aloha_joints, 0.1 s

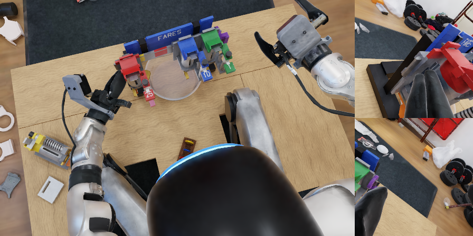R joints 3 -104 15 -19 67 -17 -22, 327 -268 465, 96 6 -29, 21 -82 53, 85. L joints -52 36 -34 44 -70 2 -36, 401 64 327, 71 -70 -12, -55 -64 54, 0. Camera 118 34 942, 21 -9 -97, -38 -92 0
[-0.907, 0.626, -0.599, 0.764, -1.222, 0.029, -0.627, 0.00, 0.060, -1.814, 0.253, -0.333, 1.165, -0.304, -0.392, 1.00]

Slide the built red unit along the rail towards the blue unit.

[-0.913, 0.614, -0.610, 0.742, -1.214, 0.031, -0.615, 0.00, 0.057, -1.822, 0.247, -0.317, 1.164, -0.310, -0.391, 1.00]
